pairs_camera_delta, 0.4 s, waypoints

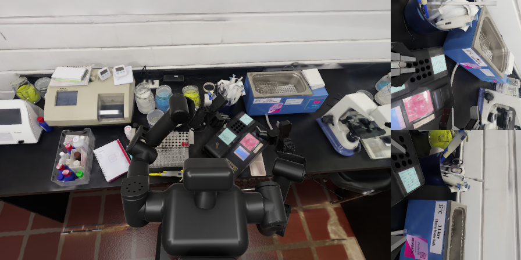R 356 -33 1141, -26 -64 72, 96 -22 15, 107. L 152 -56 1119, 68 0 73, 49 75 -45, 11. Camera 1131, 2 -53 -85

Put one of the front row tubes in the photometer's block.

L: position x=+103 y=-13 z=+13 rotation rx=+0.1 ry=-0.5 rz=+0.3 grip=-11
